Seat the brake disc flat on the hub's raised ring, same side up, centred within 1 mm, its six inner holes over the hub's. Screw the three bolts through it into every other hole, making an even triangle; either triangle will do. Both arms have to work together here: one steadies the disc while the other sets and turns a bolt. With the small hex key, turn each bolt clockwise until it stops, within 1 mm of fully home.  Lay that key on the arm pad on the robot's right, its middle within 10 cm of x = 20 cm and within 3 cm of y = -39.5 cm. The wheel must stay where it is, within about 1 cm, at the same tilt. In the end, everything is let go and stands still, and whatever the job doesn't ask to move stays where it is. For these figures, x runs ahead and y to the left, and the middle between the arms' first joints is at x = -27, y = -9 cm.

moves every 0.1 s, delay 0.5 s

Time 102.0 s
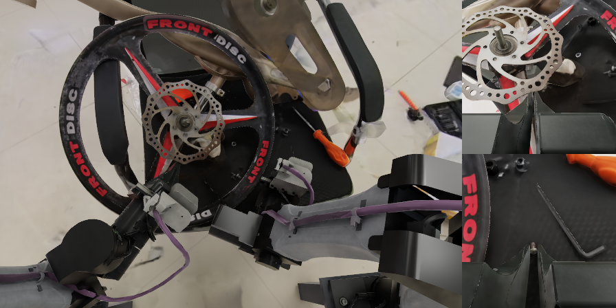C564 R535640304532532589594499467008 L481613303550504587574551456002

R476469511487501517493
R476468511487500517493
R475468512487500517493
R473466513488499518493
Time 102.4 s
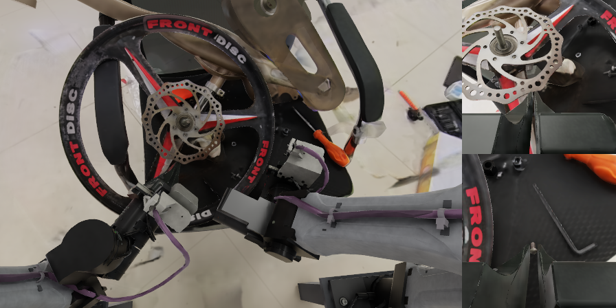C564 R535635304530548582593502464008 L481613303550504587574551456002

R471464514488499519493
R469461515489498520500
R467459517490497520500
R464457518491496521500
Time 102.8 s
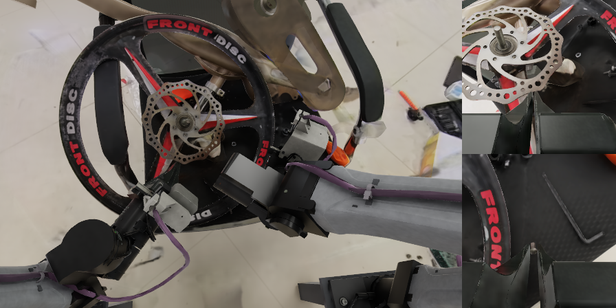C564 R531631304525567570592506461008 L481613303550504587574551456002

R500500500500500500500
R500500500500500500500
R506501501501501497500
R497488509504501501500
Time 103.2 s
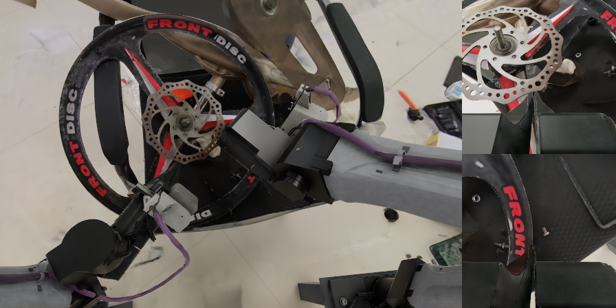C564 R525625306513582556590513459000 L481613303550504587574551456002

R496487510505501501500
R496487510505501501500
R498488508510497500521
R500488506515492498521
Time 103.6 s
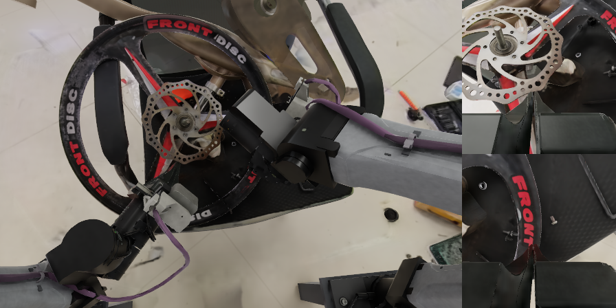C564 R524625305509586549591513460000 L481613303550504587574551456002

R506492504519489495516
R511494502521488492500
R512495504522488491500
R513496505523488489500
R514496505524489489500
